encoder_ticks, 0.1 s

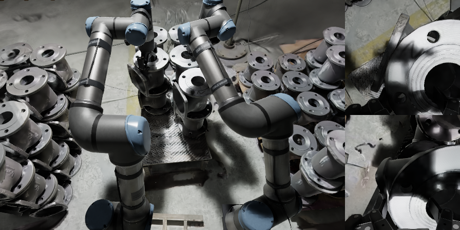R joints -66 -127 -36 -94 92 -191, 770 -100 391, 19 13 -97, -57 82 0, 74. L joints -93 -116 -50 -105 90 -68, 655 143 388, 0 0 -100, 91 -42 0, 79. Camera -99 9 1069, 56 2 -83, 1 -100 -1
1294,604,1643,975,3097,-124,74,994,734,1483,853,3070,1272,79

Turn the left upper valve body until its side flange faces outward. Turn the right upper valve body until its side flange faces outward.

1301,582,1680,956,3091,-83,73,1008,734,1482,853,3071,1465,78
